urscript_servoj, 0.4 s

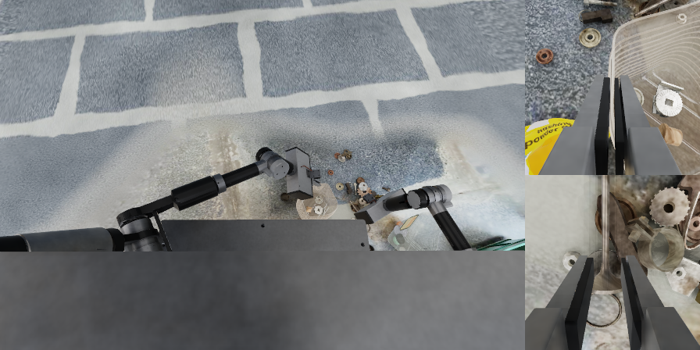R joints 90 -65 -105 -86 28 71 -18, 361 -378 66, 13 8 -99, 49 -87 0, 14. L joints -104 -111 150 -51 -30 43 42, 446 -196 137, 0 -65 -76, -100 -1 1, 2. Torso joints 73. Base. Camera 146 0 984, 36 0 -93, 0 -100 0
servoj([1.5660, -1.1295, -1.8385, -1.4929, 0.4820, 1.2422, -0.3170]) # right
rq_move(212) # right
servoj([-1.8224, -1.9366, 2.6208, -0.8977, -0.5225, 0.7487, 0.7382]) # left
rq_move(249) # left
set_torso([0.073])
set_base([0.000, 0.000, 0.0000])

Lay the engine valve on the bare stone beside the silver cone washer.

servoj([1.5661, -1.1343, -1.8434, -1.4756, 0.4781, 1.2287, -0.3170]) # right
rq_move(215) # right
rq_move(255) # left
set_base([0.000, 0.000, -0.0004])
